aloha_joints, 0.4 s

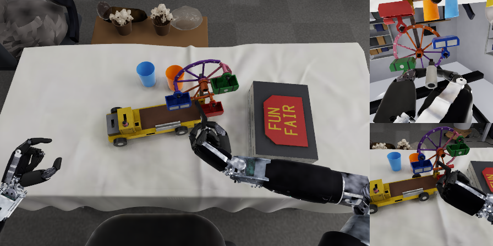R joints -59 -52 68 -115 115 12 23, 381 -74 180, 97 26 -1, -26 96 13, 9, tips 28 26 141, 16 57 138, 2 26 75, -14 30 76, -32 34 79. L joints 17 72 -6 -107 35 -34 13, 313 308 171, 45 -89 13, 80 46 39, 44, tips -16 16 142, -6 82 138, 6 33 70, 22 35 69, 39 39 69. Camera 112 -23 772, 42 0 -91, -1 -100 0
[0.297, 1.261, -0.099, -1.866, 0.607, -0.596, 0.230, 0.41, -0.016, 0.016, 0.142, -0.006, 0.082, 0.138, 0.006, 0.033, 0.070, 0.022, 0.035, 0.069, 0.039, 0.039, 0.069, -1.028, -0.910, 1.194, -2.011, 1.999, 0.207, 0.400, 0.09, 0.028, 0.026, 0.141, 0.016, 0.057, 0.138, 0.002, 0.026, 0.075, -0.014, 0.030, 0.076, -0.032, 0.034, 0.079]

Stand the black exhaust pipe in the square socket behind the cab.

[0.297, 1.261, -0.099, -1.866, 0.607, -0.596, 0.230, 0.48, -0.016, 0.017, 0.142, -0.006, 0.081, 0.138, 0.006, 0.033, 0.070, 0.022, 0.035, 0.069, 0.039, 0.039, 0.069, -1.193, -0.867, 1.088, -2.047, 1.579, -0.109, 0.433, 0.00, 0.028, 0.026, 0.141, 0.016, 0.057, 0.138, 0.002, 0.026, 0.075, -0.014, 0.030, 0.076, -0.032, 0.034, 0.079]
